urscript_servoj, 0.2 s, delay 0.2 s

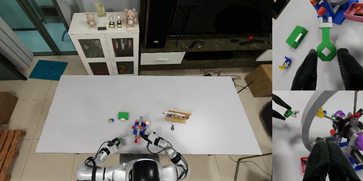R joints 5 -41 21 -38 32 32 24, 235 -8 130, 43 86 -28, 89 -45 0, 0. L joints -17 95 -85 -16 -19 -33 23, 209 173 91, 69 -60 -40, -71 -49 -50, 25. Camera 28 42 1169, 49 -1 -87, -1 -100 0
servoj([0.0791, -0.7177, 0.3666, -0.6550, 0.5661, 0.5576, 0.4248]) # right
rq_move(255) # right
servoj([-0.3024, 1.6510, -1.4805, -0.2805, -0.3245, -0.5692, 0.4003]) # left
rq_move(172) # left

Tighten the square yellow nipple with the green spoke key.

servoj([-0.3437, 1.5348, -1.4336, -0.4187, -0.1301, -0.3835, 0.5618]) # left
rq_move(255) # left
